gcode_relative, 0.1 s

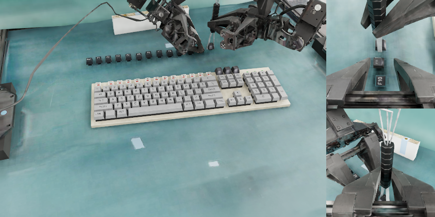R 154 -106 96, 77 62 -13, 63 -78 0, 11. L 150 -73 31, -7 -73 -68, -100 8 1, 31. Camera -447 179 487, 65 -17 -74, -24 -97 1

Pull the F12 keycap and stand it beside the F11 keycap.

T1 G91 G1 X0.0 Y0.0 Z0.0 A0.0 B0.0 C0.0 S0.0
T2 G91 G1 X-0.2 Y0.2 Z-0.4 A0.2 B-0.1 C0.1 S32.2
